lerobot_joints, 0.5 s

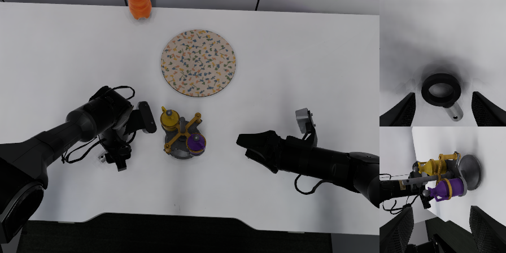R joints -4 101 -36 88 61 -56, 302 -141 149, 30 86 -42, -14 -39 -91, 60. L joints -28 120 -75 10 57 34, 324 166 28, -8 18 -98, -93 -37 1, 63. Camera 104 -28 872, 31 1 -95, 4 -100 0
{"right_j1.pos": -4.4, "right_j2.pos": 100.8, "right_j3.pos": -36.3, "right_j4.pos": 87.7, "right_j5.pos": 61.0, "right_j6.pos": -55.7, "right_grip.pos": 60, "left_j1.pos": -28.0, "left_j2.pos": 120.2, "left_j3.pos": -75.4, "left_j4.pos": 9.7, "left_j5.pos": 57.3, "left_j6.pos": 34.5, "left_grip.pos": 64}

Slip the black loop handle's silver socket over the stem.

{"right_j1.pos": -4.4, "right_j2.pos": 100.8, "right_j3.pos": -36.3, "right_j4.pos": 87.7, "right_j5.pos": 61.0, "right_j6.pos": -55.7, "right_grip.pos": 61, "left_j1.pos": -27.9, "left_j2.pos": 122.3, "left_j3.pos": -75.0, "left_j4.pos": 10.3, "left_j5.pos": 54.4, "left_j6.pos": 32.6, "left_grip.pos": 24}
